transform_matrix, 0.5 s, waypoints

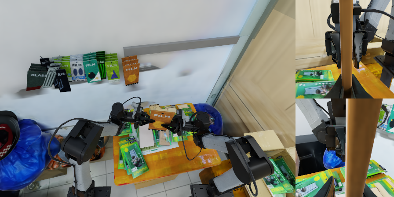R 293 -71 207, 15 99 -1, 99 -15 -1, 26. L 309 -9 213, -17 -98 4, -98 17 2, 8. Camera -84 39 869, 63 -3 -77, -2 -100 2
right matrix: 0.014 0.988 0.153 0.293 0.006 -0.153 0.988 -0.071 1.000 -0.013 -0.008 0.207; gripper: 0.026
left matrix: 0.026 -0.985 -0.171 0.309 0.034 0.172 -0.985 -0.009 0.999 0.020 0.038 0.213; gripper: 0.008

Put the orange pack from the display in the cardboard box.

right matrix: 0.018 0.984 0.178 0.297 0.002 -0.178 0.984 -0.072 1.000 -0.018 -0.005 0.207; gripper: 0.005
left matrix: 0.026 -0.985 -0.171 0.309 0.033 0.172 -0.985 -0.009 0.999 0.020 0.037 0.212; gripper: 0.002
